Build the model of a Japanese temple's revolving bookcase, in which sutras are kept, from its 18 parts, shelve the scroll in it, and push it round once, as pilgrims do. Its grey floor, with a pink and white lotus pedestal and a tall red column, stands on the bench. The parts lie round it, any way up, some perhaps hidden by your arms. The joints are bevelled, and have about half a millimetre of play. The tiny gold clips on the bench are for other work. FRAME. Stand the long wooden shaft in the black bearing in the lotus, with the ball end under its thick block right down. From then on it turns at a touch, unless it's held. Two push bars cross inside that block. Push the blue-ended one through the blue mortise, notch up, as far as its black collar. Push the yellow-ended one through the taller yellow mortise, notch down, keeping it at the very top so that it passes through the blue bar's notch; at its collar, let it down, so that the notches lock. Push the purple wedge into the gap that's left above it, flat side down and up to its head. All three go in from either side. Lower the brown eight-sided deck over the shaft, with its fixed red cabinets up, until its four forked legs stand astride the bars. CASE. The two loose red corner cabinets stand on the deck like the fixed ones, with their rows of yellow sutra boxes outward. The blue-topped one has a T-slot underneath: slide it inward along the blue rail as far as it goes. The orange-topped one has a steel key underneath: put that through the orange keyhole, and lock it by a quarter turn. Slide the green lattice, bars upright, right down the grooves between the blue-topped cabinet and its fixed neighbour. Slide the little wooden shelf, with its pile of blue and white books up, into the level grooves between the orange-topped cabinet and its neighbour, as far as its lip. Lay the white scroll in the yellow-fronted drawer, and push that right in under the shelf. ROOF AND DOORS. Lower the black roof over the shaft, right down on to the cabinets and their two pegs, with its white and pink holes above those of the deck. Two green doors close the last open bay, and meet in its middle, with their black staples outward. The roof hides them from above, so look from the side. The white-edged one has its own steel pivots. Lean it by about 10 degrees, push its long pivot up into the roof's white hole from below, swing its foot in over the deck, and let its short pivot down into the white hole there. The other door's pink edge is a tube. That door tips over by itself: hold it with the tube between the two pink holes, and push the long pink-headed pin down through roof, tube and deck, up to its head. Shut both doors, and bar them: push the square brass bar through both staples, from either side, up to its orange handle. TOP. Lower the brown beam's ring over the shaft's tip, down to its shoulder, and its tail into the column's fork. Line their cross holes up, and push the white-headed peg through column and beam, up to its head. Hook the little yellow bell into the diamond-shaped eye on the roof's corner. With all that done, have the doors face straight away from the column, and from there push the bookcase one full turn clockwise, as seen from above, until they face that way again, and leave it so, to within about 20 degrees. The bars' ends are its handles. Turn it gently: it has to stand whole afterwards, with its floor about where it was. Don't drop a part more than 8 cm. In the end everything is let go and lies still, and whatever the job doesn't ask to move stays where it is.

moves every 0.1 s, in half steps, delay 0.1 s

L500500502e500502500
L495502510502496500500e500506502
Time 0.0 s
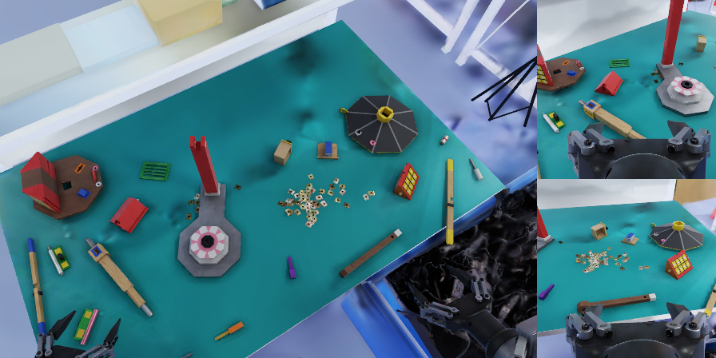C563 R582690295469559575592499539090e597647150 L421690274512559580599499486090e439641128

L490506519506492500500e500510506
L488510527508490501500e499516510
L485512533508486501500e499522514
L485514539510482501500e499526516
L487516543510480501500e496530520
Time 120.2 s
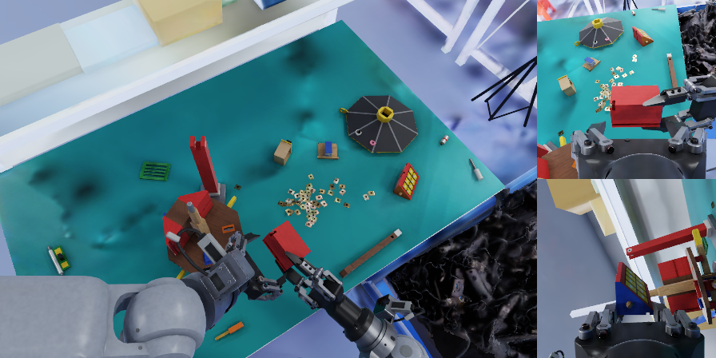C563 R508676299423476560465593492047e624660195 L503674299544576549561515422085e390581252

L497482490e495480484
hold
hold
hold
L500502498498500498500e498502498
L504502500495498492500e491512491
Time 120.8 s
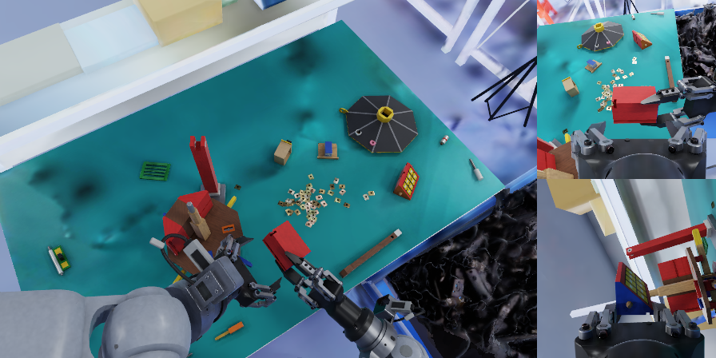C563 R508676299423476560465593492047e624660195 L502670296545575549560515422085e386578245

L506500506493496485500e481526480
L509500513490494477500e472542470
L507500517486492469500e465552457
L496498522485488465500e462558443
L484498527485486463500e462562429
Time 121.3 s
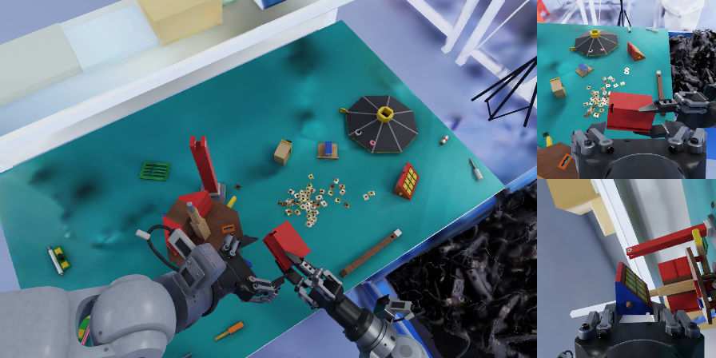C563 R508676299423476560465593492047e624660195 L504669297557569544564496424085e381586238

L470500530487486461500e463562415
L447504530489486461500e466556401
L424510526491484463500e473548387
L402516516495482467500e479536380
L385524503496484472500e490524373
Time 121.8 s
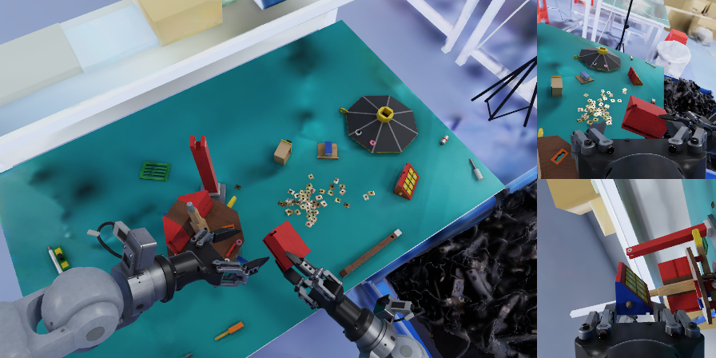C563 R508676299423476560465593492047e624660195 L494668303573551545565466432085e373599215

L371532484496486478500e498508371
L356538464497486484500e508492372
L352542442499488490500e516476377
L356544422496492496500e525464386
L363540405494494502500e530454398
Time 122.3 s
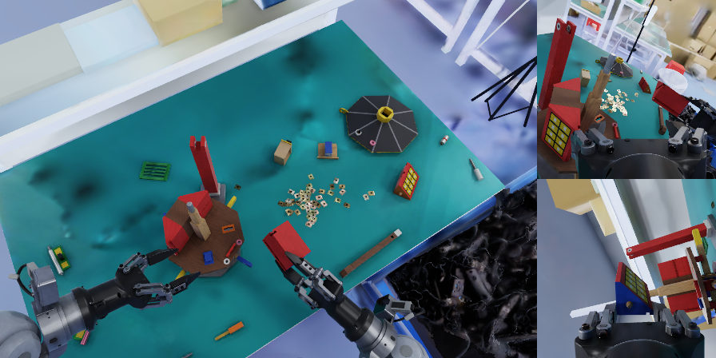C563 R508676299423476560465593492047e624660195 L463675294577538552564455438085e374598184

L372534394494498506500e535444409
L387526387493500507500e536442425
L401520388491502507500e537442439
L418514395491502507500e534446453
L433508412493502507500e529454464
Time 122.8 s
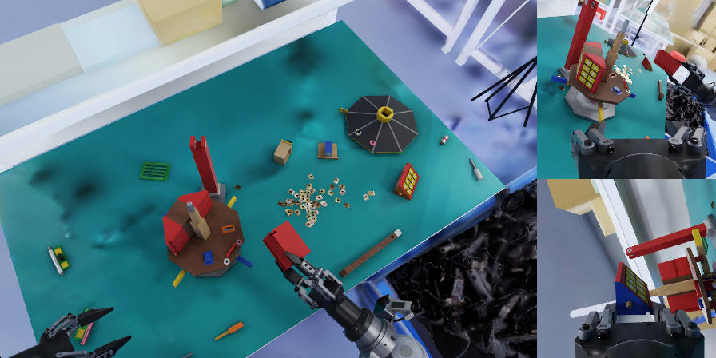C563 R508676299423476560465593492047e624660195 L435680267576543549565454440085e382586165

L453504432494502506500e522464476
L471504458496502504500e513478487
L487502481e504490494
L494502494
hold
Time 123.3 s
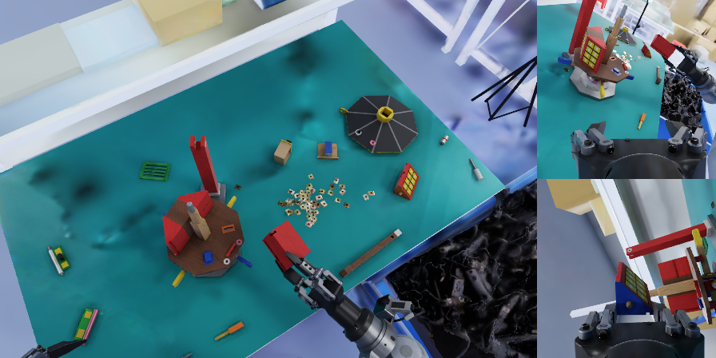C563 R508676299423476560465593492047e624660195 L427681255575547546565454440085e386579160

hold
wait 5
R504502500502500498490e502498500
R510506503505500492490e510490503
R520514504509500483490e518482503
R534520505514500475490e528470506
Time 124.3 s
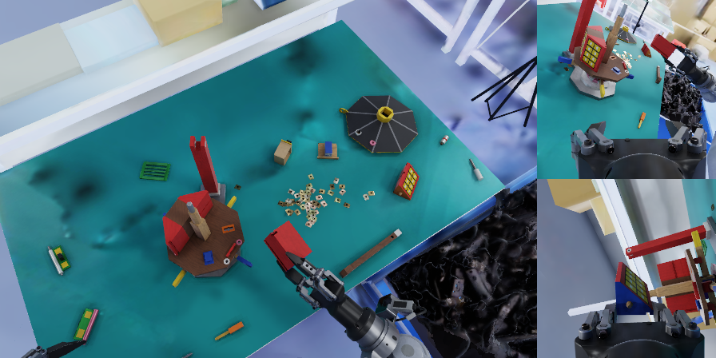C563 R509677299422478559468595494047e626658196 L427681255575547546566454440085e386579160

R544524505519500467490e535460509
R552526508525498460490e541450513
R559526511530496454490e545442520
R567524513534492451490e548432524
R571522514538488445490e550424530
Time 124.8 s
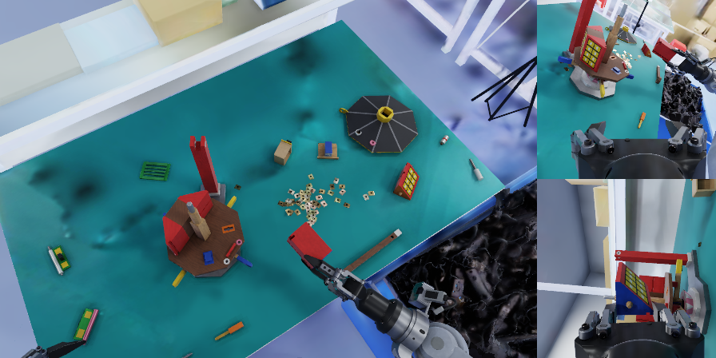C563 R521684301416493554502599515047e635646200 L427681255575547546566454440085e386579160

R573518518545486441490e547414536
R573510520549480440490e545406544
R569504522551474436490e540400551
R564498525553468434490e533392561
R552490526557462436490e525390568
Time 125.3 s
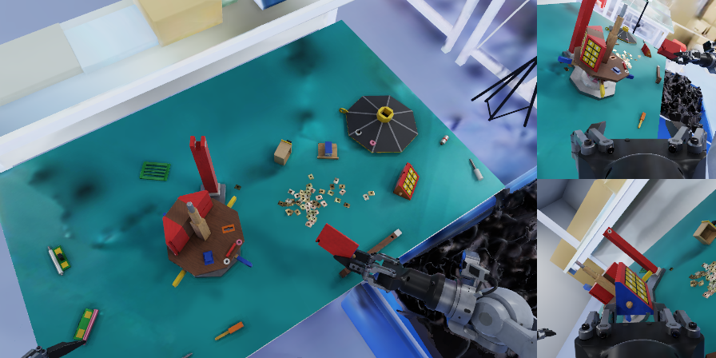C563 R539688305411522540543569558047e646623211 L427681255575547546566454440085e386579160

R540484527559454438490e514390577
R528482526559446438490e503390585
R514478525559440440490e491390592
R496476524557432444490e478394599
R486478521556426446490e464398601
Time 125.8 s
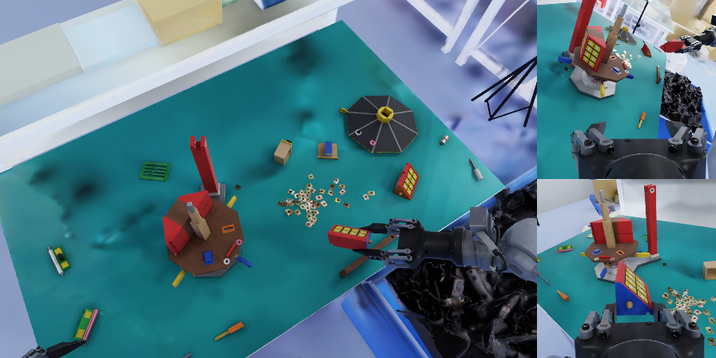C563 R547684311418554519525504597047e647596232 L427681255575547546566454440085e386579160

R470480522556420450490e451406606
R457484515552416454490e437416607
R445486512548414456490e427426607
R433490509545412459490e416436604
R421494504543410465490e408446601
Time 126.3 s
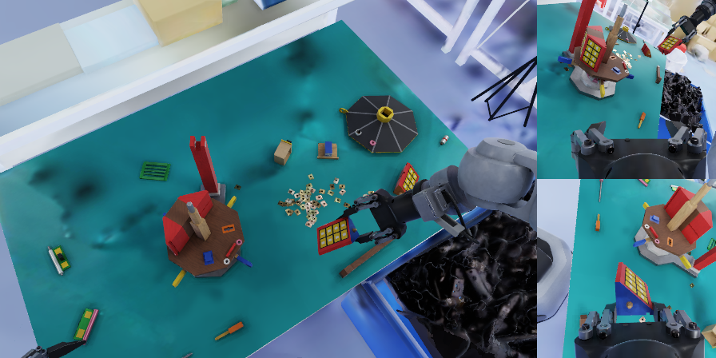C563 R538681314443582499447465577047e633574258 L427681255575547546566454440085e386579160

R414498499541410469490e400458594
R404498492536410471490e395468588
R397500486534412475490e389478581
R389500483534416481490e390486571
R388502475529420484490e391494562
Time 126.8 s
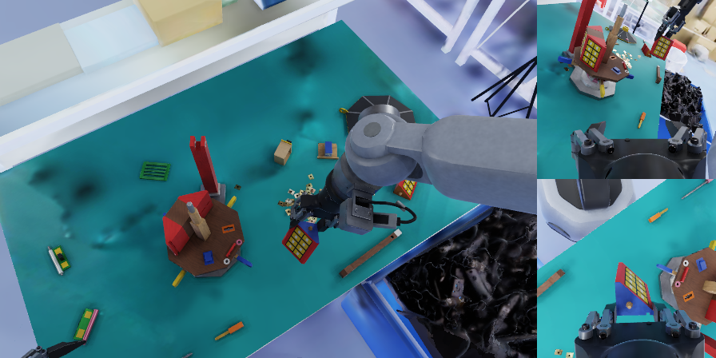C563 R516681314472596496404472501047e607564280 L427681255575547546566454440085e386579160

R384500467527424486490e393502556
R385500463527430490490e396508546
R385498457523436494490e403510536
R393496453520442496490e411514529
R401496454518448497490e420516524
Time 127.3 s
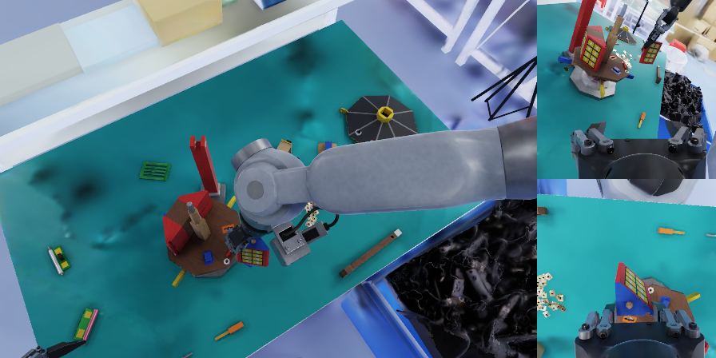C563 R488681305482598506422490438047e581564293 L427681255575547546566454440085e386579160

R413494455516456499490e430516517
R425494458512464501490e441514513
R441494465510472501490e453512508
R456496474506480502490e467510505
R473498484504488502490e482506503
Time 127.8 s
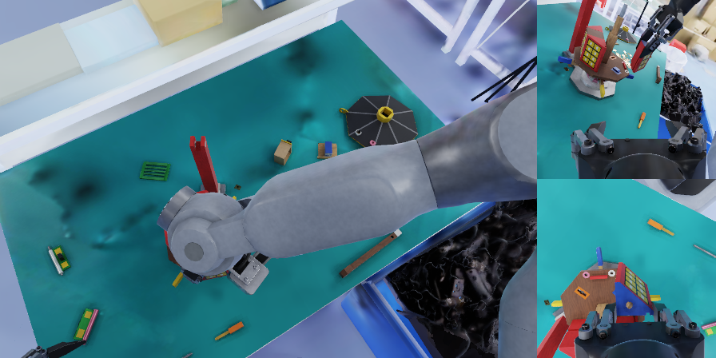C563 R470680296480597512447500415047e566567296 L427681255575547546566454440085e386579160

R489498493e492504501
R496498496
R498500498
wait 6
R498518504
R497536508
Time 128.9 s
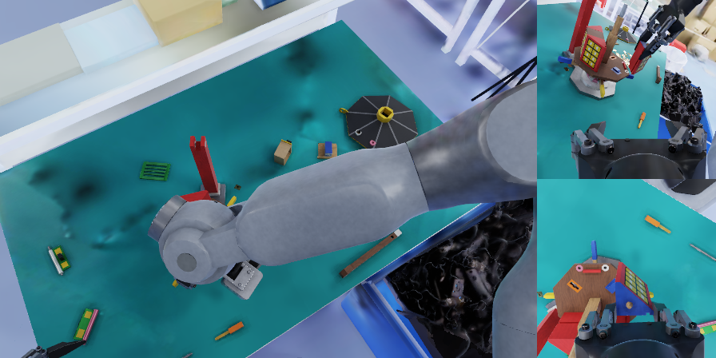C563 R467680295479597512450500413047e564569297 L427681255575547546566454440085e386579160

R501548508
R501548508
R500534506
R500520506
R499508510
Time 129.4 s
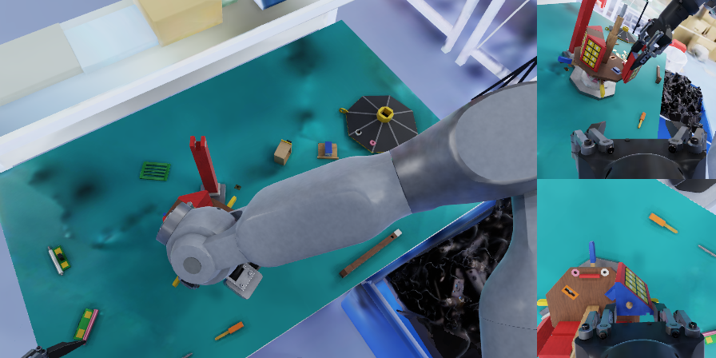C563 R467689296479597512451500413047e562575299 L427681255575547546566454440085e386579160

R499506510498502498490e504518506
R497502512e504516504
R495500514
R496498520
R496500520
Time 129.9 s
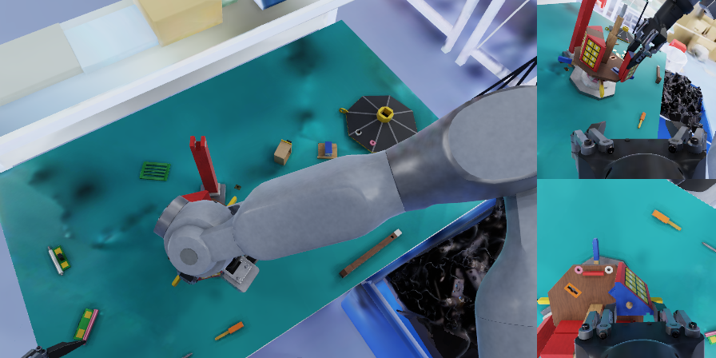C563 R466690299480597512450500413047e562577300 L427681255575547546566454440085e386579160

R496500522
R496500520
R497500514
R497500512
R497502512
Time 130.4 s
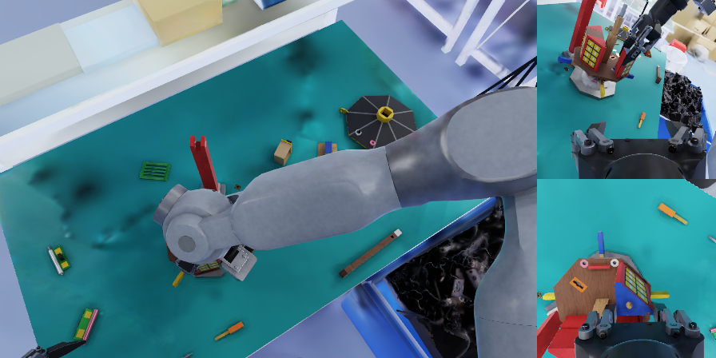C563 R466690303480597512450500414047e562578300 L427681255575547546566454440085e386579160

R497502512
R497502512
R497500512
R499500508e496490498
Re496490498
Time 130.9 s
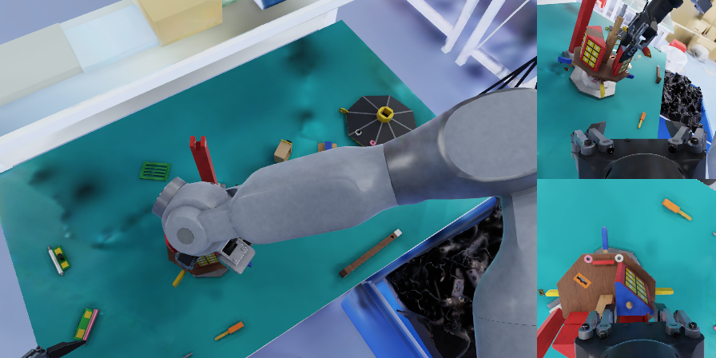C563 R465690305480597511450500414047e562579300 L427681255575547546566454440085e386579160

hold
hold
hold
R500500502500500500514
R500500502500500500507
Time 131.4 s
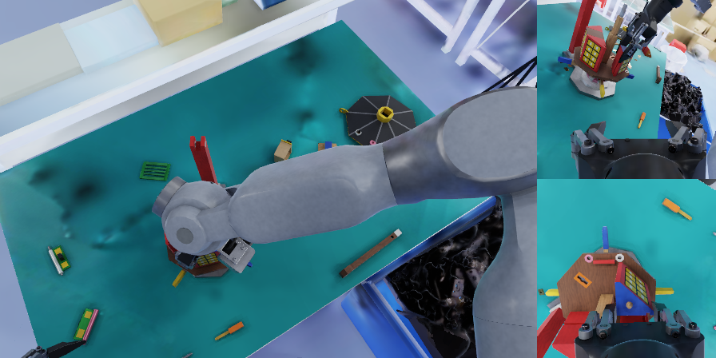C563 R465690305480597511450500413047e561578300 L427681255575547546566454440085e386579160

R500500500500500500506
hold
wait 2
R502490498
R504478496
R510450495
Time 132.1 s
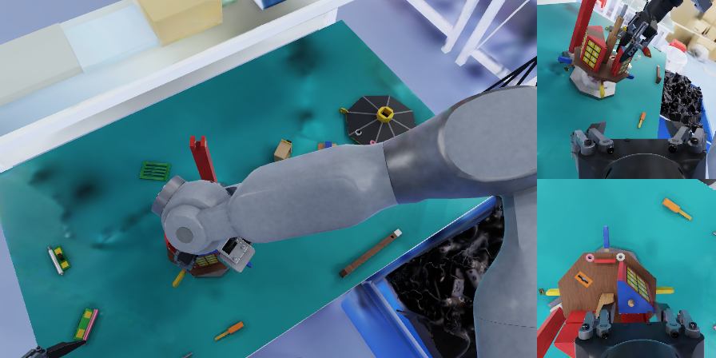C563 R465689305480597511450500413054e561577300 L427681255575547546566454440085e386579160

R515426493
R508446499
R502480500
R502500498
R502500498
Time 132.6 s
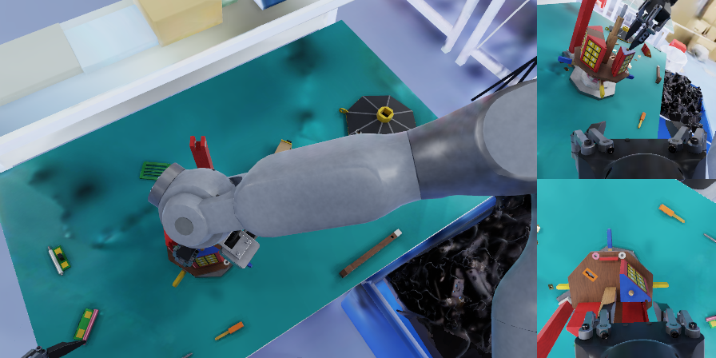C563 R467679304480597512450500413054e566570297 L427681255575547546566454440085e386579160

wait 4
R508504499498502500500e508498499
R530508496490510501500e524492496
R559514495480522504500e549482488
R583512495473536508500e574472480
R595510488465548511500e593468469
R598502484456558519500e608466456
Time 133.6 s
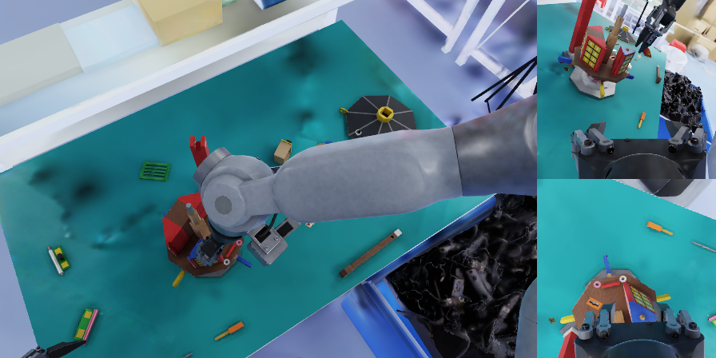C563 R479681302476597499435483426054e577566294 L427681255575547546566454440085e386579160

R591488487454570528500e623468444
R579470496453580538500e634476428
R563452509452588546500e637486415
R553436534456598555500e636500402
R553426560459604563500e633516392
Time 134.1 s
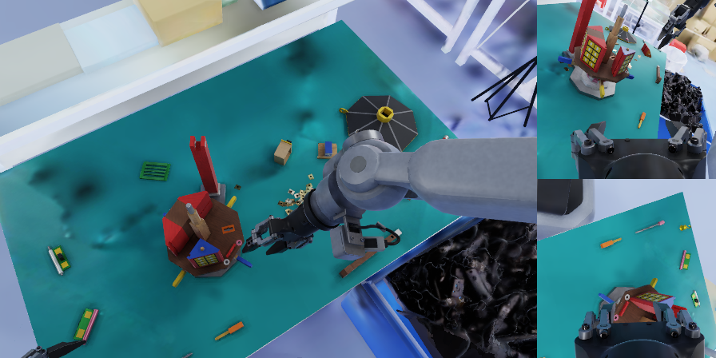C563 R497673302438578489422437499054e608562277 L427681255575547546566454440085e386579160

R566424577461606567500e625534386
R587434589463608567500e612552384
R605450589465606563500e597566385
R621476574463600559500e583578392
R622502554464594555500e566586403
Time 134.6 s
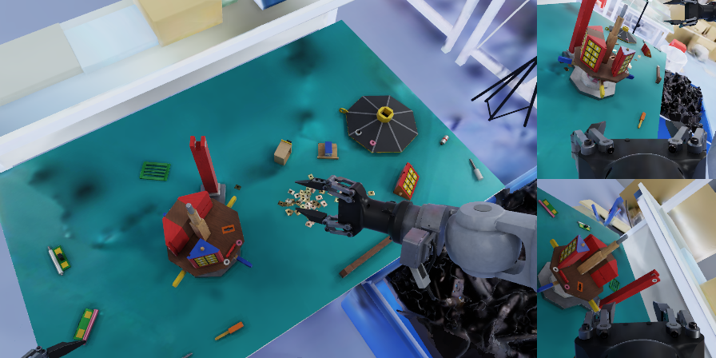C563 R518656324419535547505425565054e637573250 L427681255575547546566454440085e386579160

R614530529464584549500e551590416
R594548501465570541500e536588427
R573556486465556533500e525580440
R548552478470542526500e516566453
R528540478478530518500e509550469
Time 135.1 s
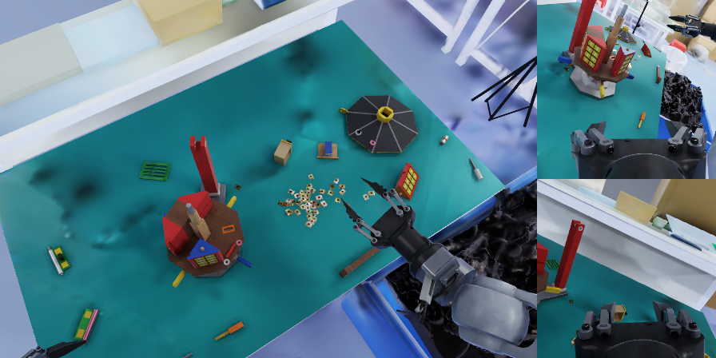C563 R543665329451531582571460558054e648594231 L427681255575547546566454440085e386579160

R513524483487518511500e503530482
R505510492494506504500e500510494
hold
hold
hold
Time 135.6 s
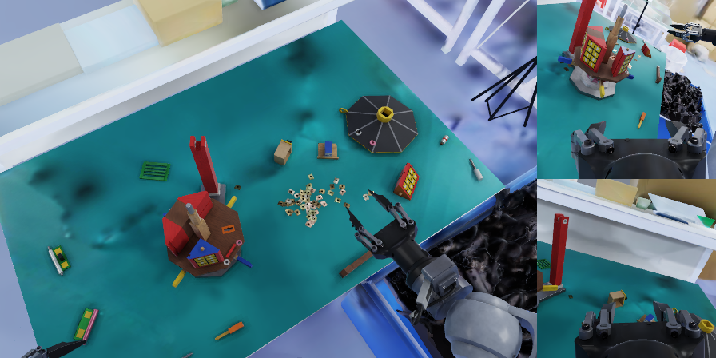C563 R546669327458535584580470552054e649600227 L427681255575547546566454440085e386579160

hold
R519502514502508502500e500512494
R566504549502528506500e501538482
R626514586499554510500e500574472
R674532602495574516500e494606471
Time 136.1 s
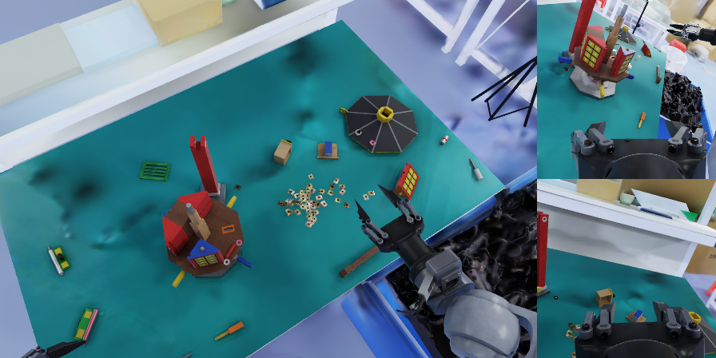C563 R555670333469534589587472541054e648606225 L427681255575547546566454440085e386579160

R685556591490582523500e481632480
R671586570482584527500e464650497
R627612544474578528500e446656520
R564622525470564530500e431646541
R507618513466548529500e423624556
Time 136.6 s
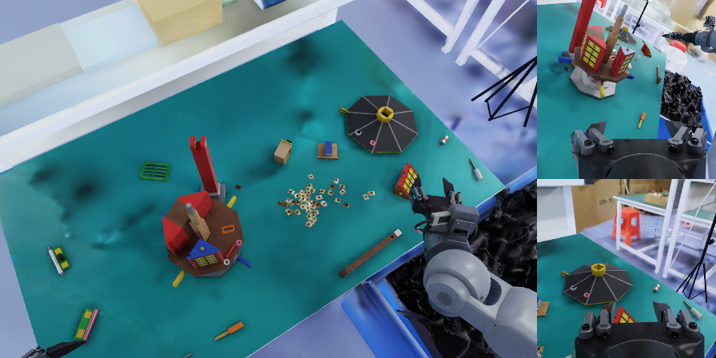C563 R595691349525549583597493475054e641638224 L427681255575547546566454440085e386579160

R467598507468534524500e425598562
R451566508475520516500e435570557
R459538505483510511500e457540539
R482512505494504504500e483514517
R496502504
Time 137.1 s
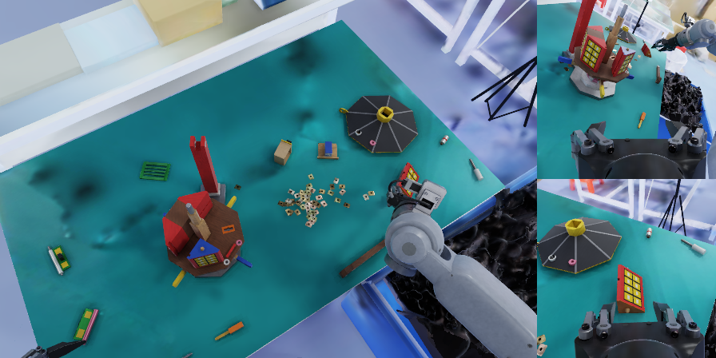C563 R589710349532571563589500455054e626658235 L427681255575547546566454440085e386579160

R498500502
R498500504
R498500504
hold
hold
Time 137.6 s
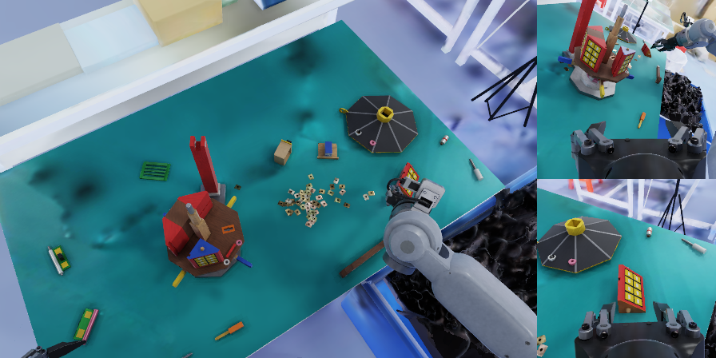C563 R589710350533571563589499454054e626659236 L427681255575547546566454440085e386579160

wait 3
R498500500502500500507
R498500500502500500507
R498502498500500502505
hold
hold
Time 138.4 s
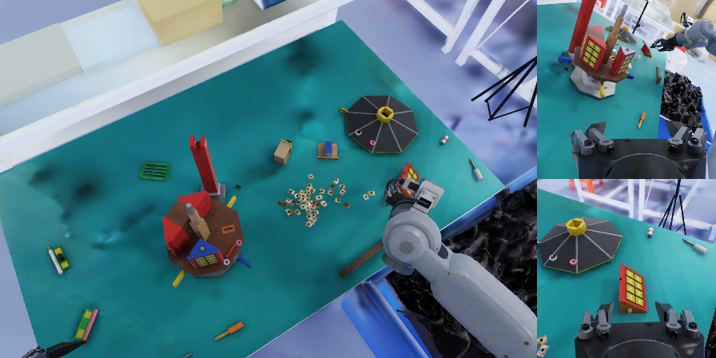C563 R588710350532571563589500455060e626659236 L427681255575547546566454440085e386579160

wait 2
R511522515
R518546531
R525562536
R521562536
R518548528
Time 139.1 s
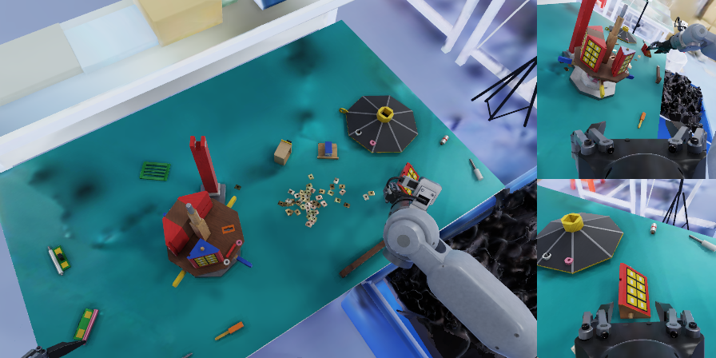C563 R591718356531570564589501455060e624660237 L427681255575547546566454440085e386579160

R513534519
R507516511
R504508504
R500502504500500500460
R500502502500500500460
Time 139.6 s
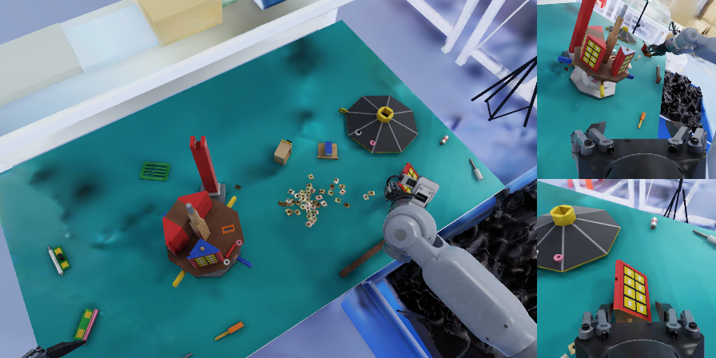C563 R593724359532571563589500454055e622661238 L427681255575547546566454440085e386579160

R498502502500498500460
R498502500500498500460
R500502500498500498460
R502502500498500498460
R500490500
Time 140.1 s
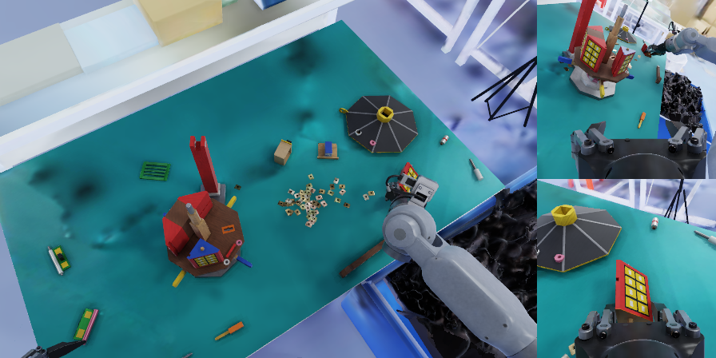C563 R593724359532571563589500455047e622661239 L427681255575547546566454440085e386579160

R500480500
R500448500
R502418504
R499436508
R498472506
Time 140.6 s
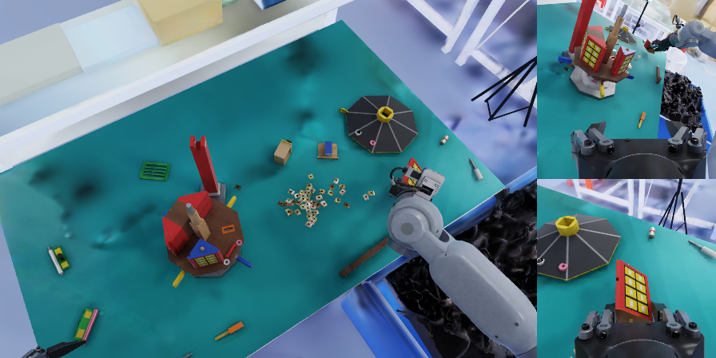C563 R593715359532571562589499455047e624659239 L427681255575547546566454440085e386579160

hold
hold
L500506506500504502500e495504508
L494520522499512508500e480516526
L488540545501522518500e461532557
L484554575506530525500e451550584
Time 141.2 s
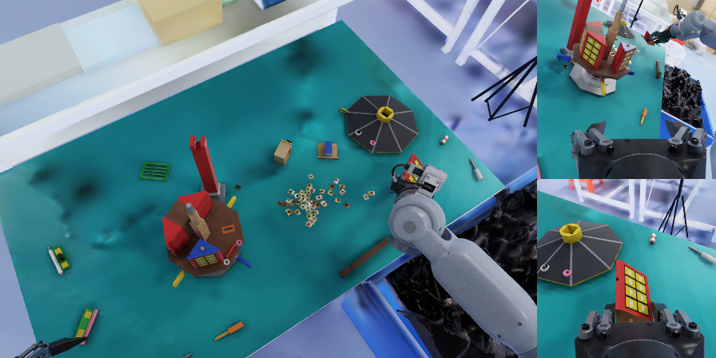C563 R593713359532571563589499455047e624659240 L426684257576550541564456437085e383582165

L483562607510536529500e445568608
L489562638514536529500e450582624
L501554665518532529500e463592636
L516544680522526526500e479596637
L531530687524520520500e496596632
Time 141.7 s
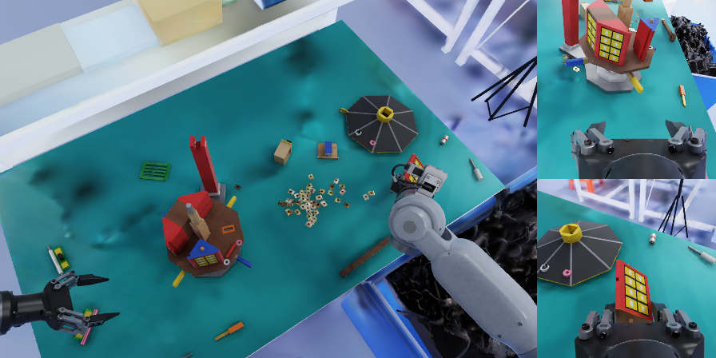C563 R593713359532571563589499455047e624659240 L425700288571566525550479416085e373600192

L538522674523514516500e509590619
L542512650519508512500e516578600
L537504615513504507500e518560574
L525502570508502503500e514538545
L508500529e507516517
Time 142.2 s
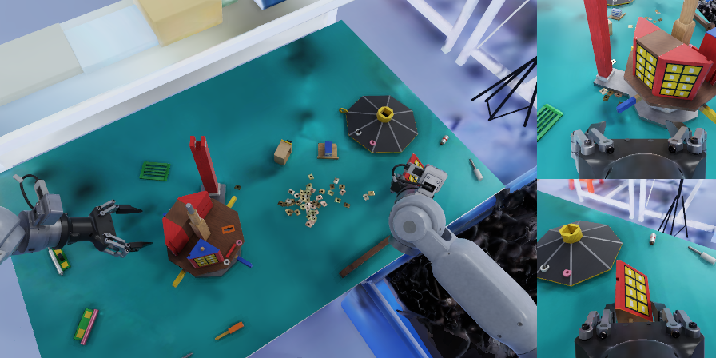C563 R593713359532571563589499455047e624659240 L434704324565570529542498409085e374619216

L500502504
hold
hold
hold
hold
L502500500500500500460
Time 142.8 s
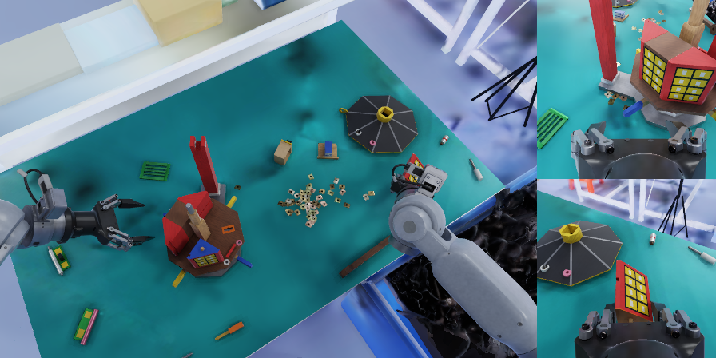C563 R593713359532571563589499455047e624659240 L434704326565570530542499409085e375620218

L502500500500500500460
L502500500500500500460
L500500500500500500460
L500500502500500500460
L500500502500500500469
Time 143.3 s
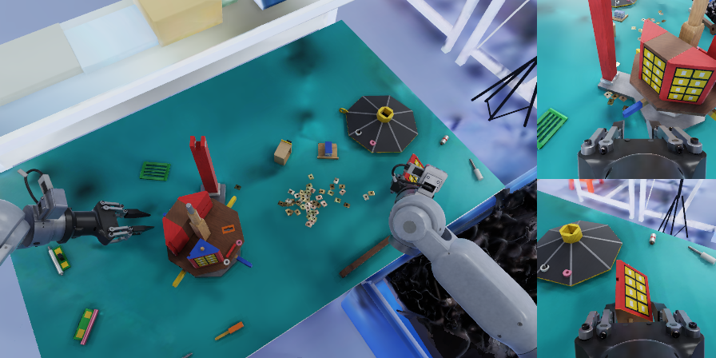C563 R593713359532571563589499455047e624659240 L435704326565570529542499409023e375620218

L500500500500500500486
hold
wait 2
L513514507
L527530512
L537540513
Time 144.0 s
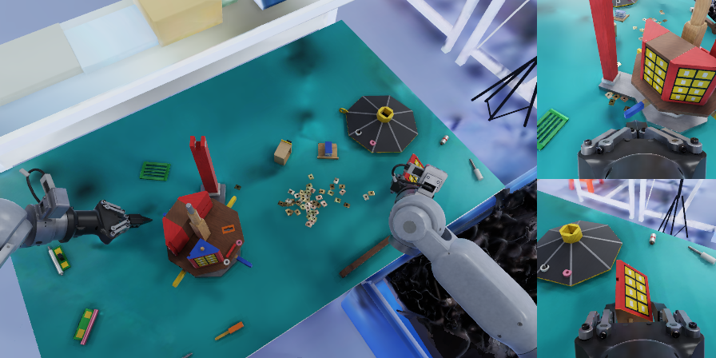C563 R593713359532571563589499455047e624659240 L436705327565570530542499409000e375621219

L535542513
L523526514
L513510511
L505502516500494500500
L508500521500492500500
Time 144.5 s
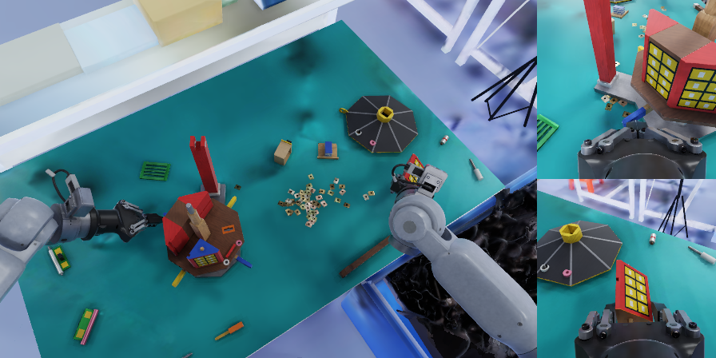C563 R593713359532571563589499455047e624659240 L442711330565570530543499410000e378626224

L515498519500492498500
L517498517500494498500
L513498515500494500500
L513498513
L513498511500496500500
